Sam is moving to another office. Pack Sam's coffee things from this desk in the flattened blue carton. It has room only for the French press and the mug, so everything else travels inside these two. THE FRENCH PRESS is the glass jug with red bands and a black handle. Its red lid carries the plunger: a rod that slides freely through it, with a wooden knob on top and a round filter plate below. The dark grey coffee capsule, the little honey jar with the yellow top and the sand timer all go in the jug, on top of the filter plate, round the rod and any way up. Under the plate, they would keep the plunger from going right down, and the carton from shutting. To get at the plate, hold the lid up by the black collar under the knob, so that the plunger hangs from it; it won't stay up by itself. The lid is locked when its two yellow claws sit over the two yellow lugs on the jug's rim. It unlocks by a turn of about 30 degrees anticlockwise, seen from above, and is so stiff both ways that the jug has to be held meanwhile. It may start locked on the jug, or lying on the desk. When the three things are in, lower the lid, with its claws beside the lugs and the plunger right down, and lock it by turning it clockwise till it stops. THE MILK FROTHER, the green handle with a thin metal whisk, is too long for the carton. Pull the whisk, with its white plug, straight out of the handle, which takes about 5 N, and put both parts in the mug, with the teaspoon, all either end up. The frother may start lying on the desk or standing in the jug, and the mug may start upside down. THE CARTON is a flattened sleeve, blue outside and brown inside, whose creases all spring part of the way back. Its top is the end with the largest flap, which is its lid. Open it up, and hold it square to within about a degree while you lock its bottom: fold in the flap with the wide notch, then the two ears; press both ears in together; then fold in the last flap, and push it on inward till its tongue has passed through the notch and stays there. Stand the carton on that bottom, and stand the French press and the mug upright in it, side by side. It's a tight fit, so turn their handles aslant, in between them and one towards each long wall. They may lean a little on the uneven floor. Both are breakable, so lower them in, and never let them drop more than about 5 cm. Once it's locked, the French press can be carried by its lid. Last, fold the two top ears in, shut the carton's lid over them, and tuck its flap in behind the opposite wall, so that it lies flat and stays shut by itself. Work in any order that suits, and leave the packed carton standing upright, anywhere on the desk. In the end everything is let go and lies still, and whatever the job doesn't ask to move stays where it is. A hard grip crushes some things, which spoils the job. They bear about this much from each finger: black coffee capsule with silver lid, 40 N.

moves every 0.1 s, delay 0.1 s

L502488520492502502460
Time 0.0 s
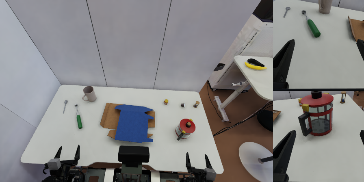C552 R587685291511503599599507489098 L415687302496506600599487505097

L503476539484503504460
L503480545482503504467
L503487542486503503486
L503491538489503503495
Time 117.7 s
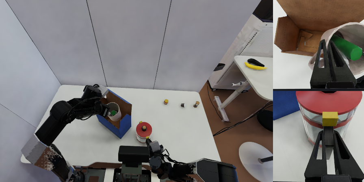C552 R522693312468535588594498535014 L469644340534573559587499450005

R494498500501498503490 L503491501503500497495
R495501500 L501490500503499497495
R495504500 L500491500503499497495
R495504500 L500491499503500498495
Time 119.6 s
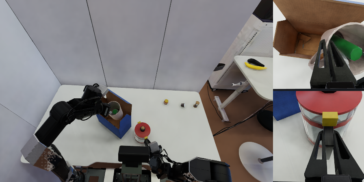C552 R520694312465533588593500537014 L470641340538571560587496450005

L501526505493499504495
L504537507491500506495
L505539509490500506495
L505538508491500506495
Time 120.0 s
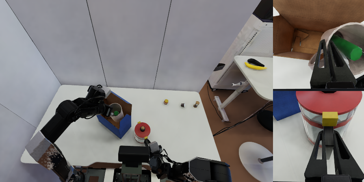C552 R520694312465533588593500537014 L472650342535577554587495450005

L504538507491500506495
L502537504492500505495
L500539502493500505495
L500536499496500503495
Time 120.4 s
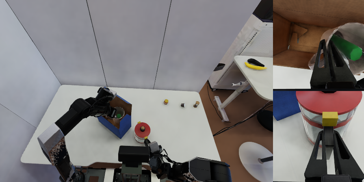C552 R520694312465533588593500537014 L474663345529584546587497451005

L500532497
L499524496
L500520496
L502516496
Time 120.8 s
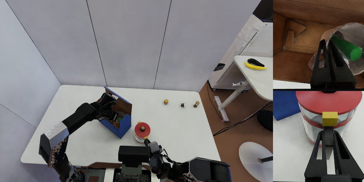C552 R520694312465533588593500537014 L474675345528585544587497451005

L502513496
L500511496
L500510497
L500507497
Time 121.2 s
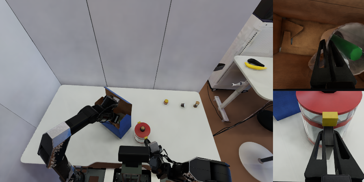C552 R520694312465533588593500537014 L475679344528585544587497451005

L500507498
L499508498
L498509498
L498506498
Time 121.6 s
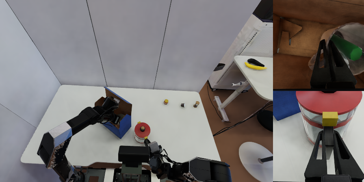C552 R520694312465533588593500537014 L476682344528585545587497451005

L498503498
L498502498
L498502498
L498502498
L498502498
L498502498
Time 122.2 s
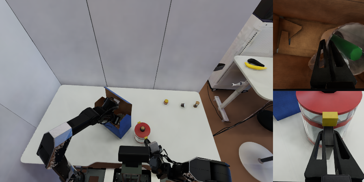C552 R520694312465533588593500537014 L476682344528585545587497451005

L499502499
L499502499
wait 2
L500501500499500500514
L500501500500500500512
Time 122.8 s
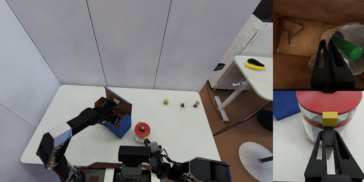C552 R520694312465533588593501537014 L475682344528585545587497451005

L500500500500500500509
hold
hold
hold
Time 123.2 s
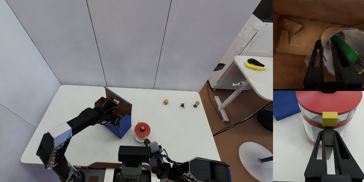C552 R520694312465533588593501537014 L475682344528585544587497451017

L499488498
L498477496
L498464496
L498457495
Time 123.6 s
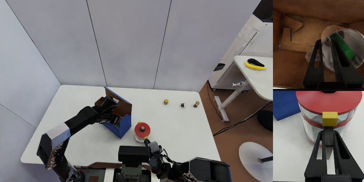C552 R520694312465533588593501537014 L474678342527586543587497451017

L498452494
L498451494
L504455489505506497531
L511458484509512495531
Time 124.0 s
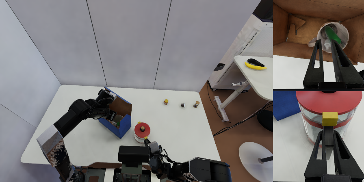C552 R520694312465533588593501537014 L473660339529585544587497450023

L520473478507513497518
L527484477505512498500
L529494478502511500500
L531502480501511501500
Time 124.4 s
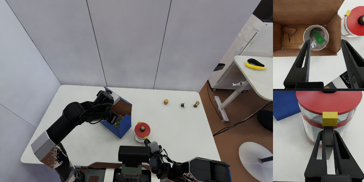C552 R520694312465533588593501537014 L481650331540580545577497436048

L533506482502512501500
L532507483502512502500
L530513484501513502500
L531518486501514502500
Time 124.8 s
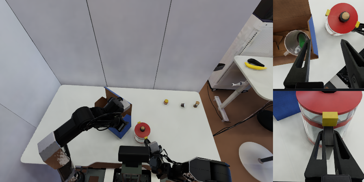C552 R520694312465533588593501537014 L492652324545580540566500425048

L527518487501512501500
L524524491501512501500
L521529495500513501500
L516529497499511501500
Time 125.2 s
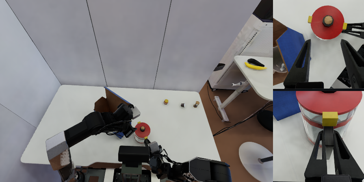C552 R520694312465533588593501537014 L503660319552579532552501414048

L509518499500506501500
L504516503500504501500
L503516505500504500500
L501517506
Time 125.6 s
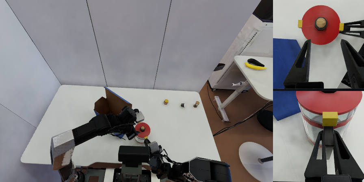C552 R520694312465533588593501537014 L507667319554580527543501410048

L501514504500502500500
L501511503500503500500
L500509503
L501507503501502500500
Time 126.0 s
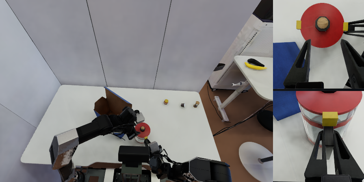C552 R520694312465533588593501537014 L508672320555580525540500409048

L501508503
L501508503
L500507503500501500500
L500504502
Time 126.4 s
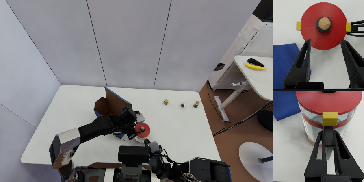C552 R520694312465533588593501537014 L508675321556579524539501408048

L499502501
hold
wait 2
L508507504500502500500
L514513507
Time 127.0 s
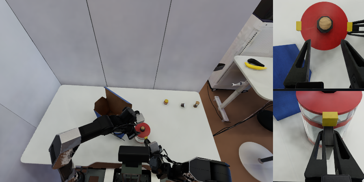C552 R520694312465533588593501537014 L509676321556579524538501407048

L512513507
L509511505
L509509504
L508509503
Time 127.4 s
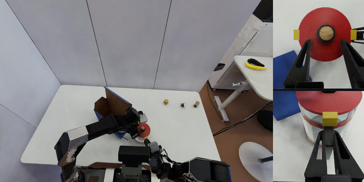C552 R520694312465533588593501537014 L513680324556579523537500407048

L506509502
L505508502
L504505501
L504506501
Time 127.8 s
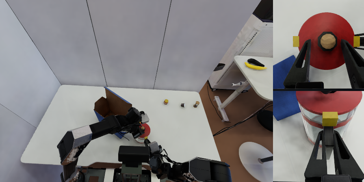C552 R520694312465533588593501537014 L515683325557579523537500407048

L504506501
L505507501
L503505500
L501503499
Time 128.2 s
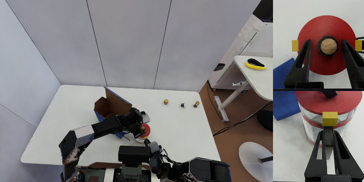C552 R520694312465533588593501537014 L517684325557579523537501407048

L500503499499501501460
L500503499500501501460
L499503500500500501467
L499503500500500501473
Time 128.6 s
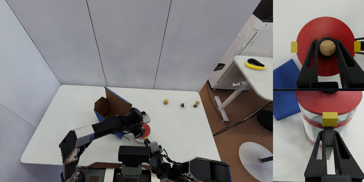C552 R520694312465533588593500537014 L517684325558578522536500407028

L499503501500500501473
L499503500500500501473
L500503500
L500503500
L499502501
L499503501
L500502500
L500502500
L500502500
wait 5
L499501500500492500490
L499502501500485500490
L499501501500482500490
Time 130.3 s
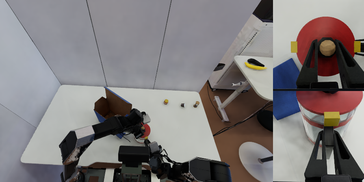C552 R520694312465533588593500537014 L517684325556579527542501409028

L499501500499482500490
L499501500499483500490
L499501500499484500490
L499501500499484500490
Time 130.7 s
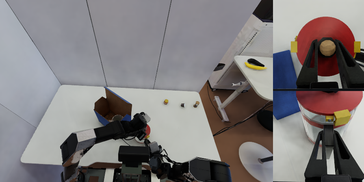C552 R520694312465533588593500537014 L517684325548578540564501423028

L500501500499485500490
L499501500499485500490
L499501500499485500490
L500501499499492500490
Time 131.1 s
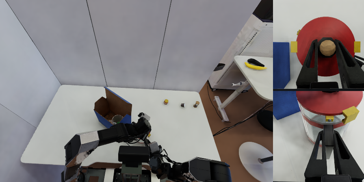C552 R520694312465533588593500537014 L517684326538578549579500439028

hold
hold
hold
L500496499
L500491499
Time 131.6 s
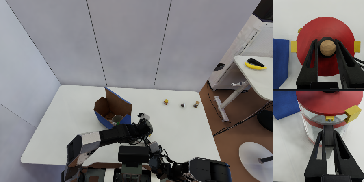C552 R520694312465533588593500537014 L517684326535578551582501442028

R500500501500501500527 L500485500500504500490
R500500501500501500527 L500481499500508499490
R508492490500500499530 L499478500500511497490
R515485479500500499513 L500476500501512496490
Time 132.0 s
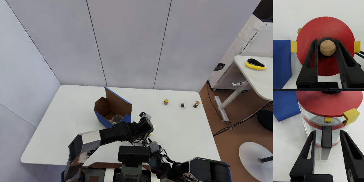C552 R520694311465533588593501537041 L517684325535581547577503436028

R513477477501498501506 L500475500501509495490
R509471495501497502500 L501473500502508494490
R510468513500497502500 L502472501502510494490
R514467524 L502471502502510494490
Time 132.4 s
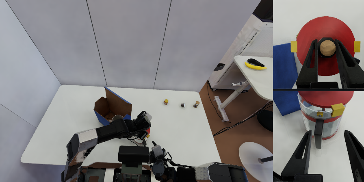C552 R523688306462535586591499541051 L516681325541582539566503425028

R520474533501504502500 L501471502502509494490
R523483538501504501500 L502471502502509494490
R526489541501505499500 L502471502502509494490
R528495542501506498500 L502472502502509494490
